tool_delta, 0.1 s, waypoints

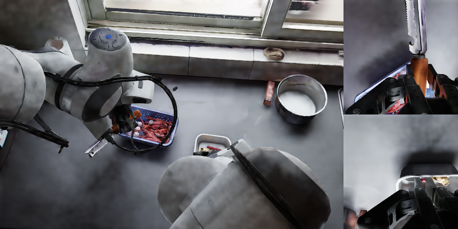R 122 933 392, 8 81 58, -99 -1 15, 11. L -140 864 447, -6 100 -2, -66 -2 75, 24. Camera 966, 0 87 49, 100 0 0

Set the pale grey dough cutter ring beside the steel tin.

R502496508502499500500 L566517492502503503477
